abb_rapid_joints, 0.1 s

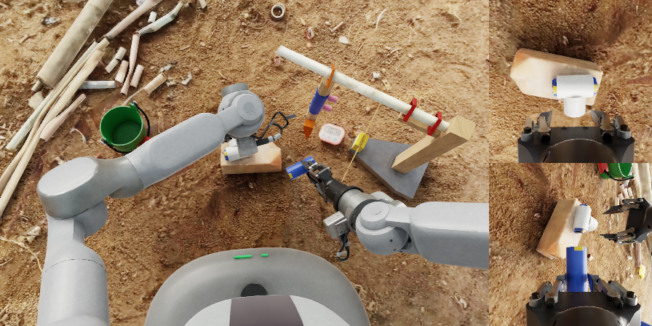R joints 14 31 -99 118 -10 -36 3, 405 -134 236, 59 36 -72, 60 40 69, 33. L joints 5 -72 52 -70 48 -17 72, 516 36 160, 17 3 -99, -24 97 -1, 60. Camera 148 25 1255, 26 0 -97, -2 -100 0
T_ROB_R: MoveAbsJ [13.6,31.2,-98.7,117.5,-10.3,-36.4,2.6], vmax, fine, tool0;
T_ROB_R: g_MoveTo 32.5;
T_ROB_L: MoveAbsJ [5.4,-72.3,52.3,-70.0,47.8,-17.0,71.6], vmax, fine, tool0;
T_ROB_L: g_MoveTo 59.7;

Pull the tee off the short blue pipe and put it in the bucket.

T_ROB_R: g_MoveTo 0.0;
T_ROB_L: MoveAbsJ [5.4,-72.1,52.5,-69.7,48.0,-17.3,71.5], vmax, fine, tool0;
T_ROB_L: g_MoveTo 59.9;
